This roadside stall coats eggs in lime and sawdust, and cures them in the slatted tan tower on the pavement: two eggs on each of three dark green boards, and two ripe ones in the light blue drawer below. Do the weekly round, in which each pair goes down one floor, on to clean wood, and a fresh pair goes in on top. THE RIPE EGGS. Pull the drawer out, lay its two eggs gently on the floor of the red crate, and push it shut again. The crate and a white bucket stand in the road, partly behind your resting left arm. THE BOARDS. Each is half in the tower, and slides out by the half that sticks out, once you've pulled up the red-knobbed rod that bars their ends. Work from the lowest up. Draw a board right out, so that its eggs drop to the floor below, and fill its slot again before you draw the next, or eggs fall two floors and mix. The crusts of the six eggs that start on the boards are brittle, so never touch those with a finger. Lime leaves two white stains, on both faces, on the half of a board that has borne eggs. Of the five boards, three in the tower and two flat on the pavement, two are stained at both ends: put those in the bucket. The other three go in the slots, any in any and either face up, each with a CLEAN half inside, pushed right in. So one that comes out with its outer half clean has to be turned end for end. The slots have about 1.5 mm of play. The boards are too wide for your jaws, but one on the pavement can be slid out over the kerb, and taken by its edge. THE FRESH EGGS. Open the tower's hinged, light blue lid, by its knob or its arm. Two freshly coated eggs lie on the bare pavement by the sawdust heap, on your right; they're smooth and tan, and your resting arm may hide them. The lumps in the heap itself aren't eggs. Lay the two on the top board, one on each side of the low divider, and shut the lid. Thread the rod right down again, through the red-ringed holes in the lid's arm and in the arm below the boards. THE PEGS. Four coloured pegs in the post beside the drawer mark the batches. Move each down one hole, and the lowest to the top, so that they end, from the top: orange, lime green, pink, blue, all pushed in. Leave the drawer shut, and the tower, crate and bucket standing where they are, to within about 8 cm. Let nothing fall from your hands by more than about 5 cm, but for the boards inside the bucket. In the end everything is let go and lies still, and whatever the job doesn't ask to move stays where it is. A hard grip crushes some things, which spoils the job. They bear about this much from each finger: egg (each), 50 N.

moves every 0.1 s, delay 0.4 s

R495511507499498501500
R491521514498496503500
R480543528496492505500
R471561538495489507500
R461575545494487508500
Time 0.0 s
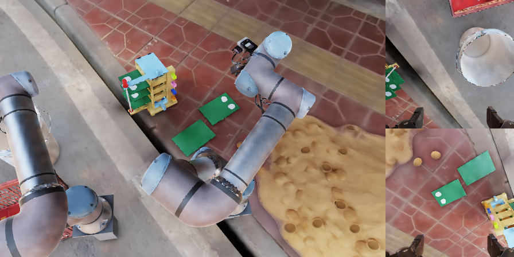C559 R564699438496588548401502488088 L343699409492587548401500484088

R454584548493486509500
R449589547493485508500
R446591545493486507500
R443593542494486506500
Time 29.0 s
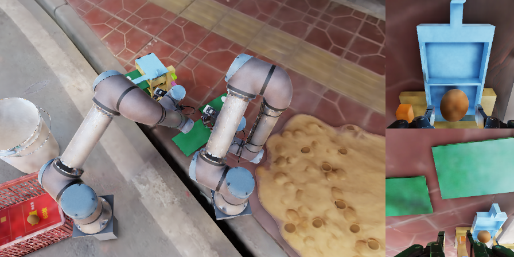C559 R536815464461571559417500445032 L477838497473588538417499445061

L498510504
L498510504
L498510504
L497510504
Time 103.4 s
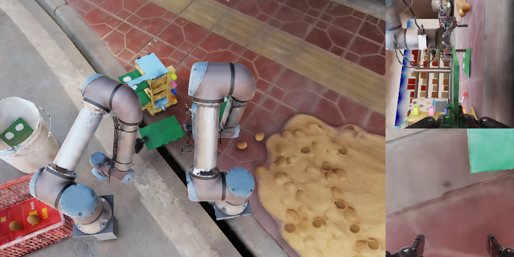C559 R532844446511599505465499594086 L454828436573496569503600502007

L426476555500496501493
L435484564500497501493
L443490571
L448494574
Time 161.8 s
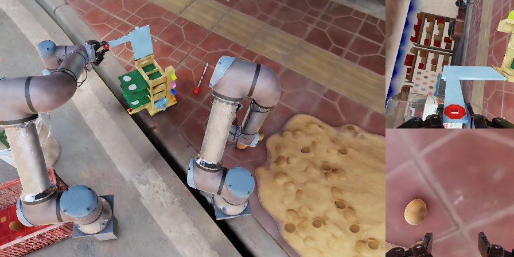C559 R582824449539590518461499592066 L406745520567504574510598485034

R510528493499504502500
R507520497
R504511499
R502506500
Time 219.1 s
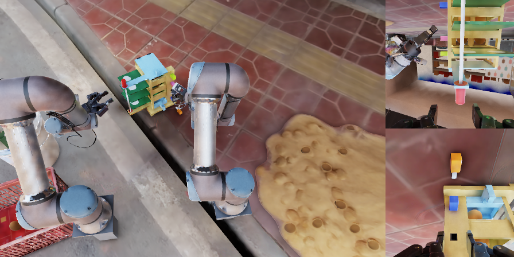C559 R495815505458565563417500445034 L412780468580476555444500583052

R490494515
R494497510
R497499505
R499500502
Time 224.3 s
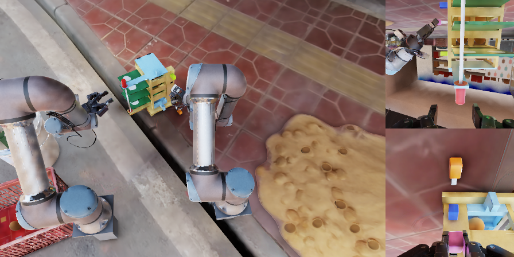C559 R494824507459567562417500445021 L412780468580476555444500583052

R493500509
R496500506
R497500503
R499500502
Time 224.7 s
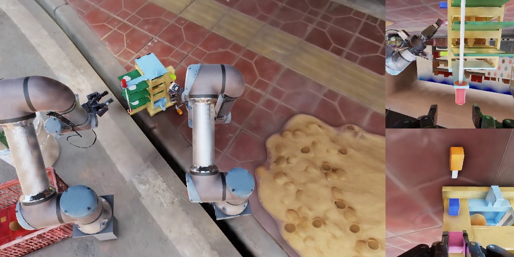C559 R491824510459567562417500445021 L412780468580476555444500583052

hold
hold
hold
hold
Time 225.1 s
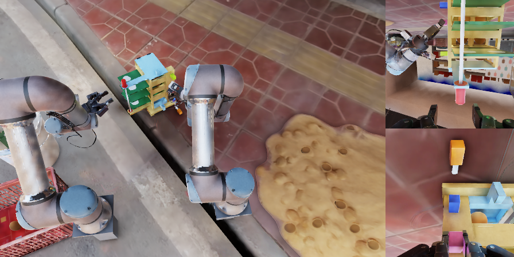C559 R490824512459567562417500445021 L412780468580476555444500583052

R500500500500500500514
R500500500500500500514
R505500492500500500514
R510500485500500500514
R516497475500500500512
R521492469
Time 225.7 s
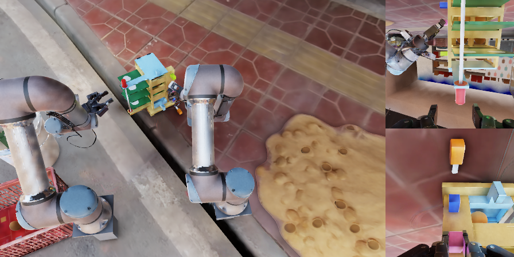C559 R490824512459567562417500445021 L412780468580476555444500583052

R518477474
R514464480
R508445489501501501500
R503430496
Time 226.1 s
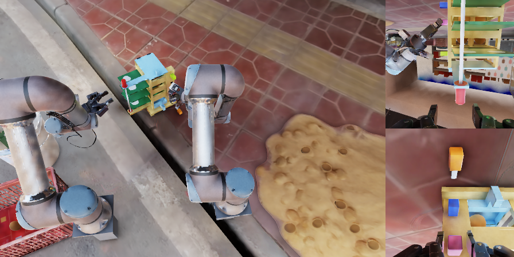C559 R492824509459567562417500445035 L412780468580476555444500583052

R500422500502501501500
R498419503
R494429509
R490441514
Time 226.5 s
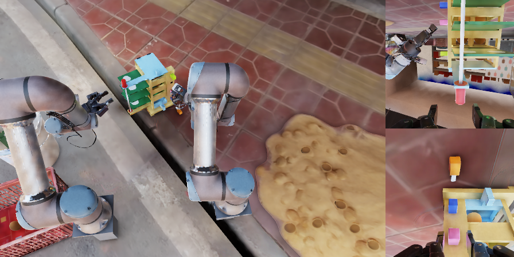C559 R495817504459566562417500445034 L412780468580476555444500583052

R488459518
R486472522
R486484521
R487490520
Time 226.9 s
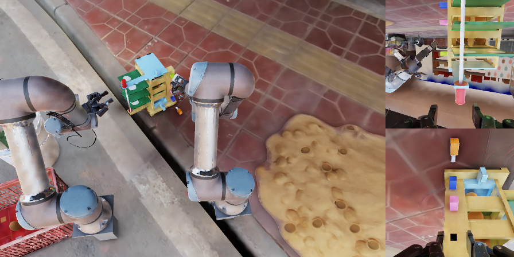C559 R495799505458565563416500445034 L412780468580476555444500583052

R490494515
R494498510
R497500505
R498500503
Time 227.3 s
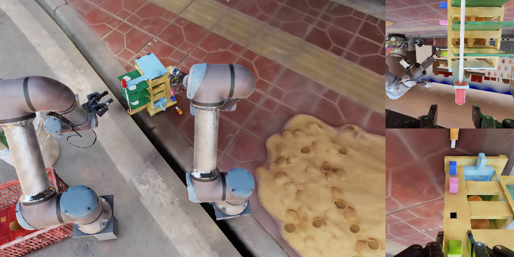C559 R492791509458565563416500445034 L412780468580476555444500583052

hold
hold
R500500500501500500466
R501500499501500500466
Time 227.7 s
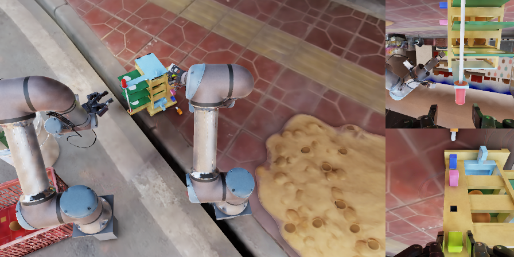C559 R490790512458565564416500445034 L412780468580476555444500583052

R501500499501500500466
hold
R501500499500500500478
R501500499500500500480
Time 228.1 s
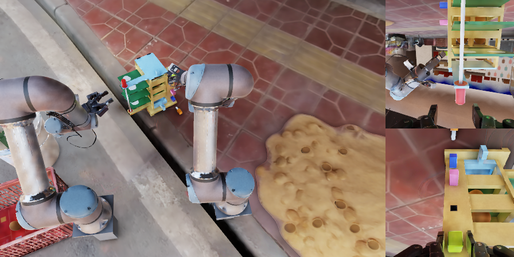C559 R490790513459565564416500445034 L412780468580476555444500583052

R501500500500500500480
R500500500499500500480
hold
hold
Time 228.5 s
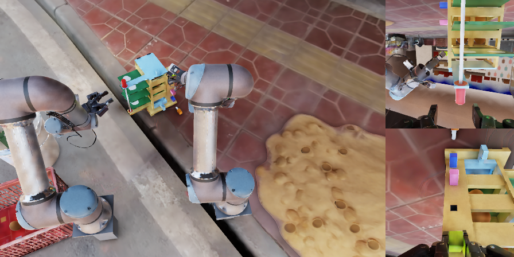C559 R490790512459564564416501445021 L412780468580476555444500583052

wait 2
R502499497
R504498494
R507498490
R509498487
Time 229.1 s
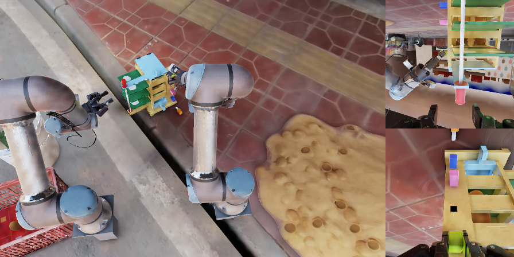C559 R490790512459565564416500445021 L412780468580476555444500583052

R510498485
R510498484
R512498481
R514498478
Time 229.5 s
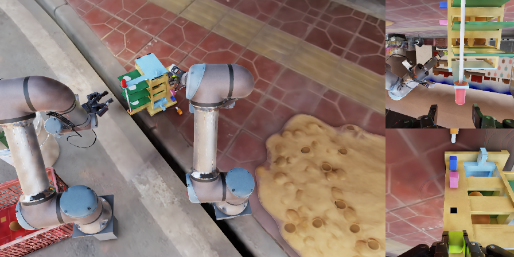C559 R491790511459565564416500445021 L412780468580476555444500583052

R513505481
R511512484
R507528490
R503541495
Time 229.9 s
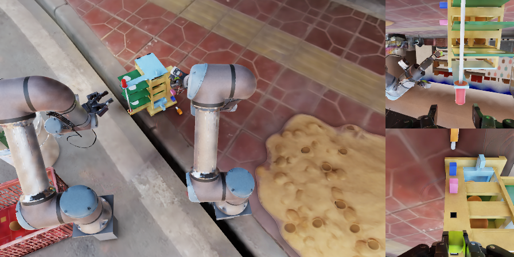C559 R494790507459565564416500445021 L412780468580476555444500583052

R500547499
R498547502
R495536507
R493526511
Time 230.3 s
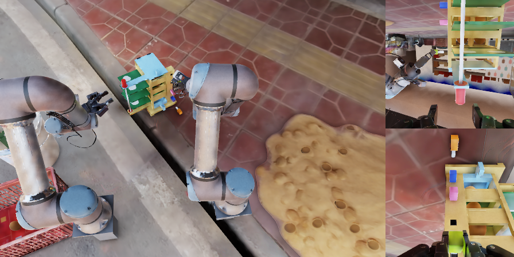C559 R496793503459565564416500445021 L412780468580476555444500583052

R493515510
R495508508
R496504505
R497502503
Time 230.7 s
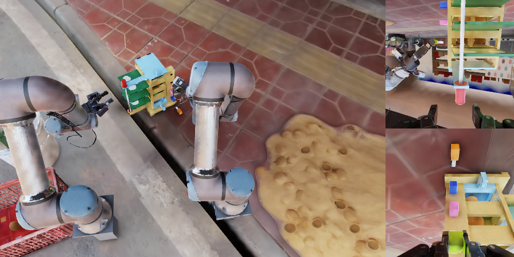C559 R496804503459565564416500445021 L412780468580476555444500583052

R498501502
hold
hold
hold
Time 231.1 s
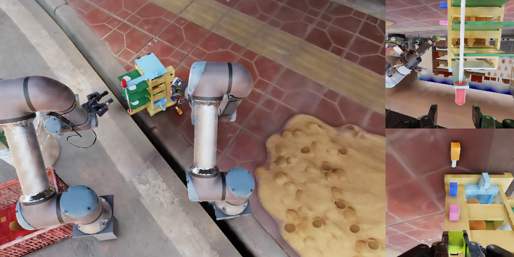C559 R495807505459565564416500445021 L412780468580476555444500583052

hold
hold
hold
hold
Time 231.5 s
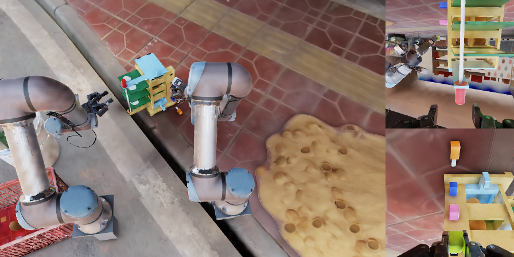C559 R495807505459565564416500445021 L412780468580476555444500583052

R500500500498499499490
R500500501497499498490
R499500502497499498490
R498499504498499498490
R496499506
R495499507
R494498508
R493498511
R492499512
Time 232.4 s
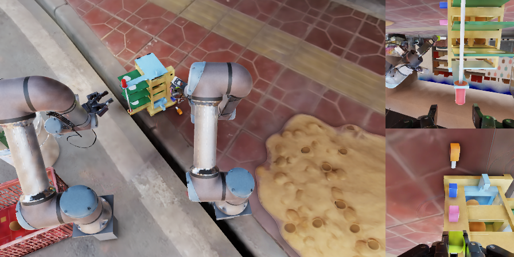C559 R495807505459567562417500445021 L412780468580476555444500583052

R491500514
R490501515
R491501514
R491501512
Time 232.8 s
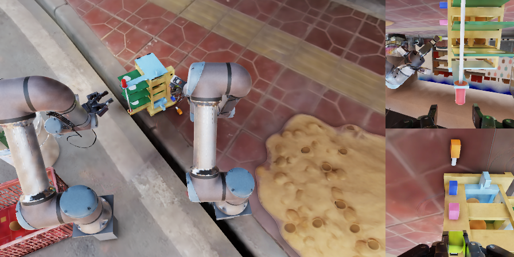C559 R493807507459568561417500444021 L412780468580476555444500583052

R494501509
R496501506
R497501503
R498501502
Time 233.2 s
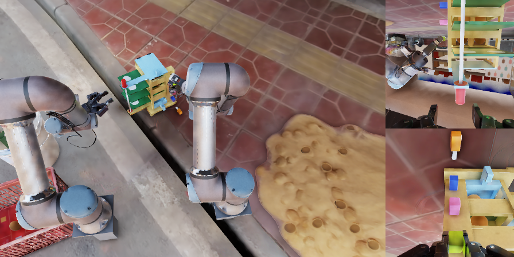C559 R491807511459568561417500444021 L412780468580476555444500583052

hold
hold
hold
hold
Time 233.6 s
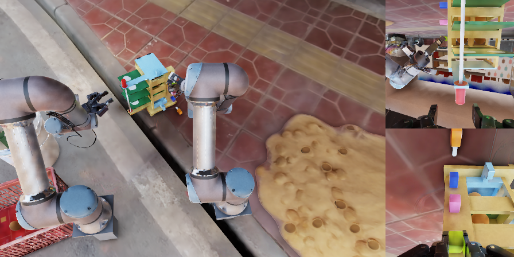C559 R490807512459568561417500444021 L412780468580476555444500583052

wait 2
R501500499500500500514
R501500499500500500514
R507500490500500500514
R513500480500500500514
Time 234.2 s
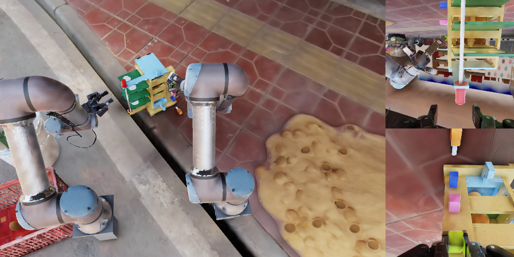C559 R490807513459568561417500444021 L412780468580476555444500583052

R520504471499500500512
R524506466
R524522466497500498500
R522537468495501496500
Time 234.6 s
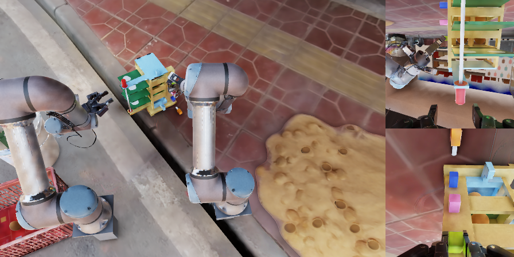C559 R490807512459568561417500444028 L412780468580476555444500583052

R520557471492501495500
R519574472490501494500
R516580477491501494500
R513582481493501495500
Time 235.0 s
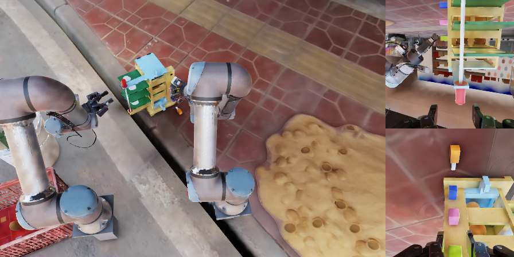C559 R495810505460569561417500444034 L412780468580476555444500583052

R509570487495500496500
R506558492497500498500
R504539496
R503524498
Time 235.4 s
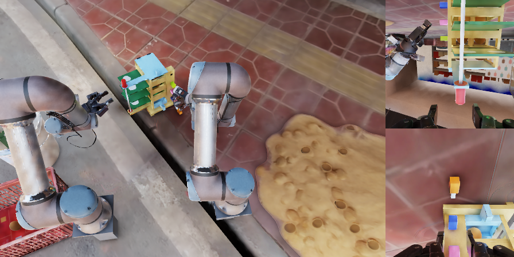C559 R499825498463574556416500445034 L412780468580476555444500583052

R502513499
R502506500
R501502500
hold
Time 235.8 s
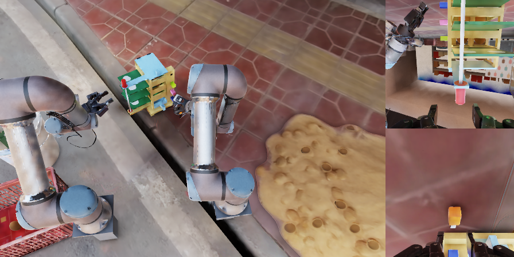C559 R501840496465577553416500445034 L412780468580476555444500583052

hold
hold
hold
R499501500501501499500
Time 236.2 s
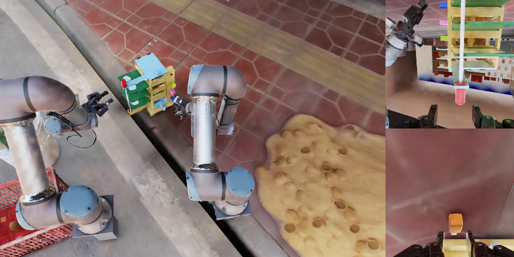C559 R501843495465577553416500445034 L412780468580476555444500583052

R499503501502501497500
R498506501502502496500
R497509501502502496500
R498510501503503495500
R498510501503503495500
R499510500502502496500
R500510500501501498500
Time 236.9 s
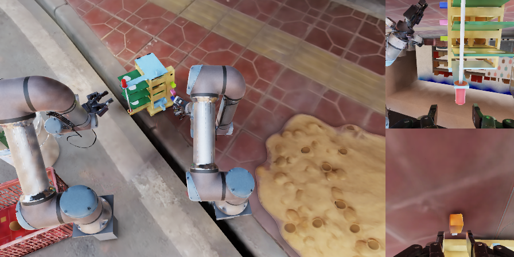C559 R501843496467577554416502446034 L412780468580476555444500583052

R500510500
R500510500
R500510500
R500510500
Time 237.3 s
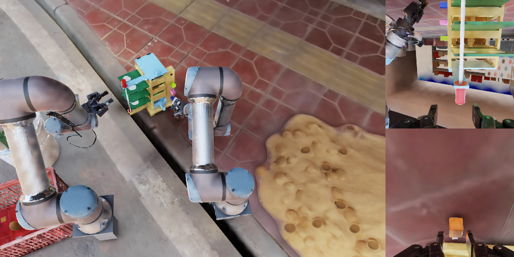C559 R501845496471577557415506448034 L412780468580476555444500583052

R500508500
R500506500
R500503500500500500466
R500501499500500500466
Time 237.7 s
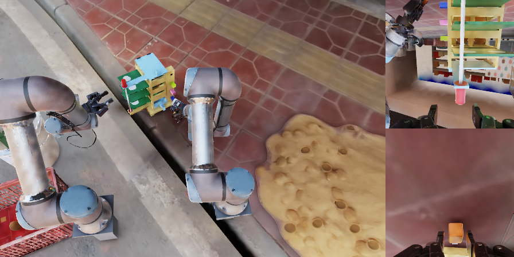C559 R501848496471577557415507448034 L412780468580476555444500583052

R500500499500500500466
hold
R500499499500500499478
R500500499500500499480
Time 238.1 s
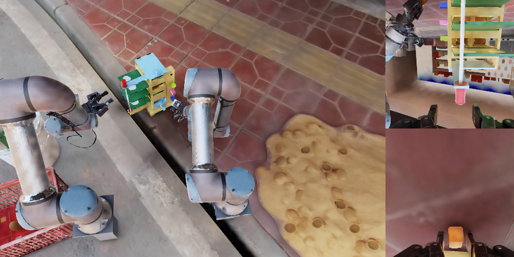C559 R501849496471577557415507448034 L412780468580476555444500583052

R500499499500500499480
R501491498500500500480
R502482497
R503460496503500504490
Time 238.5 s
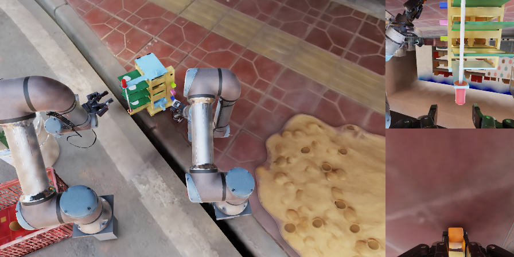C559 R501849496471577557415507448021 L412780468580476555444500583052

R505440495505499507490
R504418495509497512490
R504401496513496516490
R502391498511497514490
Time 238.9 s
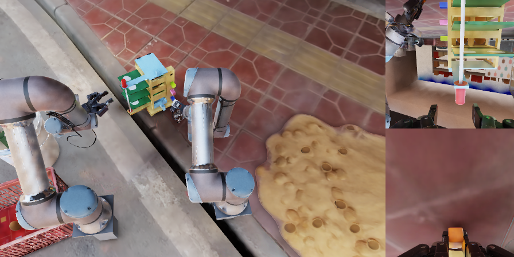C559 R501848495472577557415507448021 L412780468580476555444500583052

R501385500508497511490
R499390501505498506490
R499398502503499504490
R495415506
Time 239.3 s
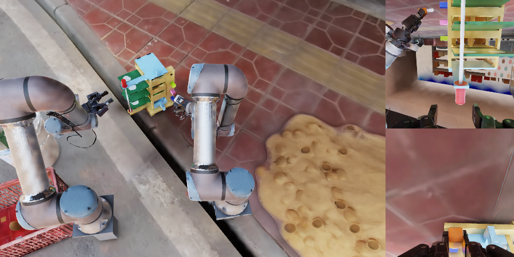C559 R502830494464571561415503447021 L412780468580476555444500583052

R493430510
R485450521
R479465530
R478479532
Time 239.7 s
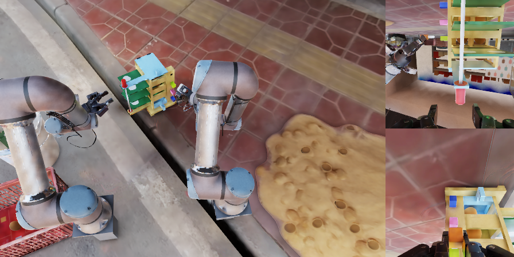C559 R502804494459565564416501445021 L412780468580476555444500583052

R480487531
R485493522
R490497514
R495499508
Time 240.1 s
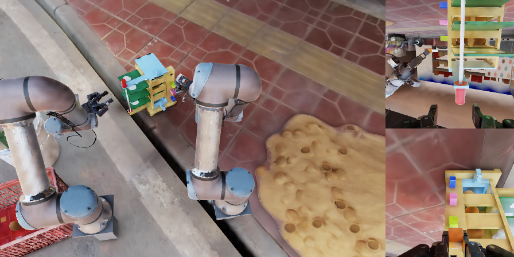C559 R499791498458564564416500445021 L412780468580476555444500583052

R497500505
R499500503
hold
hold
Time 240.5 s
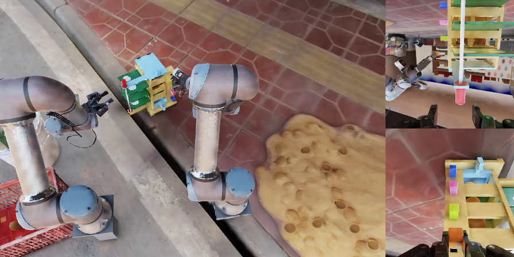C559 R495788504458564564416500445021 L412780468580476555444500583052

hold
hold
hold
R498500501
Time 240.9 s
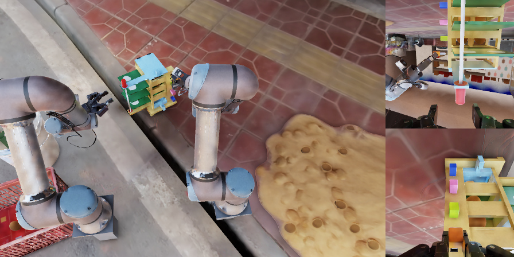C559 R495788505458564564416500445021 L412780468580476555444500583052

R497499503
R495500505
R494500507
R493500510
R492500512
R491500514
R490500515
R490500515
